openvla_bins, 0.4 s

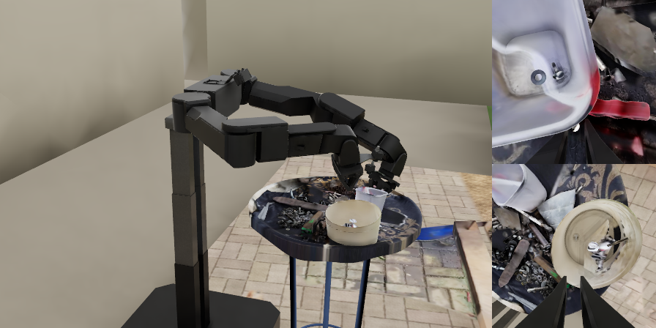R 302 65 1616, 17 79 59, 17 57 -80, 14. L 443 124 1915, -44 90 1, -55 -29 78, 17. Base. Camera 790, 0 -94 -34

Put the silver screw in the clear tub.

128 128 128 128 128 128 36 129 128 127 127 128 128 4 128 128 128
